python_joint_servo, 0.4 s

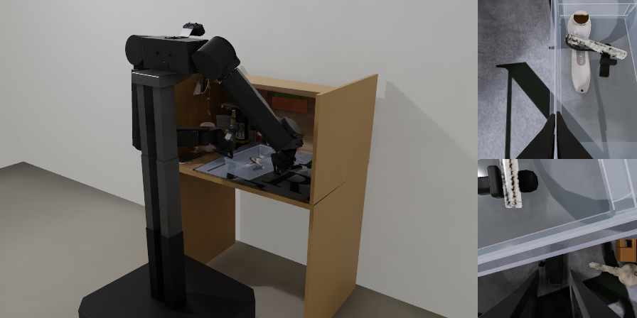R joints -26 32 43 -64 -20 48 38, 519 -213 18, 13 36 -93, 94 -35 -1, 33. L joints -6 2 -45 92 -6 41 -51, 418 -9 73, 62 -4 -79, -7 -100 -1, 1. Torso joints 17. Base. Camera -1097 -1336 795, 72 61 -34, 65 -76 0
right.servo_j([-0.454, 0.559, 0.747, -1.110, -0.356, 0.840, 0.657])
right.gripper.move(0.033)
left.servo_j([-0.108, 0.037, -0.789, 1.610, -0.101, 0.714, -0.894])
left.gripper.move(0.001)
torso.move(0.017)
base.move(0.000, 0.000, 0.000)

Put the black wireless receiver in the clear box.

right.servo_j([-0.454, 0.556, 0.747, -1.097, -0.341, 0.834, 0.642])
right.gripper.move(0.027)
left.gripper.move(0.000)
